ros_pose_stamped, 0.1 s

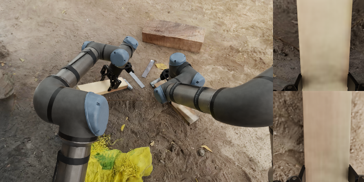R 561 -225 63, -19 -9 -98, 47 -88 -1, 67. L 645 173 117, -31 53 -79, -81 -58 -7, 74. Camera 70 -4 1056, 49 0 -87, -4 -100 -2
right_pose: {position: {x: 0.5605, y: -0.2252, z: 0.0633}, orientation: {x: 0.965, y: 0.241, z: -0.102, w: 0.019}}
right_gripper: {position: 0.0674}
left_pose: {position: {x: 0.6449, y: 0.1733, z: 0.1166}, orientation: {x: -0.845, y: 0.425, z: 0.270, w: 0.178}}
left_gripper: {position: 0.0741}

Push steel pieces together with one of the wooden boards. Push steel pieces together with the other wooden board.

right_pose: {position: {x: 0.5782, y: -0.2217, z: 0.0602}, orientation: {x: 0.962, y: 0.254, z: -0.102, w: 0.021}}
right_gripper: {position: 0.0268}
left_pose: {position: {x: 0.6587, y: 0.1531, z: 0.1181}, orientation: {x: -0.838, y: 0.426, z: 0.285, w: 0.189}}
left_gripper: {position: 0.0334}
